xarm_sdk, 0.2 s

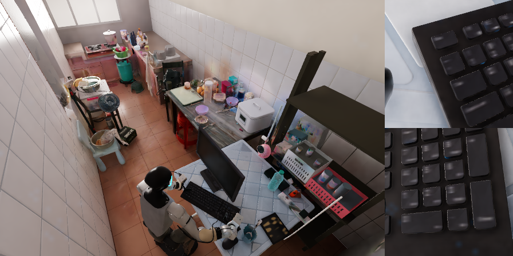R 261 -382 60, 71 24 -67, 5 -96 -29, 82. L 272 10 73, 70 -37 -61, -34 -93 17, 81. Camera -290 -469 1364, 58 44 -68, 61 -79 0
right.set_servo_cartesian([261.1, -381.7, 59.9, -156.6, -43.5, -13.5])
right.set_gripper_position(840)
left.set_servo_cartesian([271.7, 9.7, 73.1, 164.4, -50.7, -7.8])
left.set_gripper_position(836)

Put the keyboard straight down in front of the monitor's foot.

right.set_servo_cartesian([261.9, -382.1, 57.2, -156.6, -43.5, -13.5])
right.set_gripper_position(850)
left.set_servo_cartesian([273.6, 5.7, 68.1, 164.3, -50.8, -8.0])
left.set_gripper_position(850)
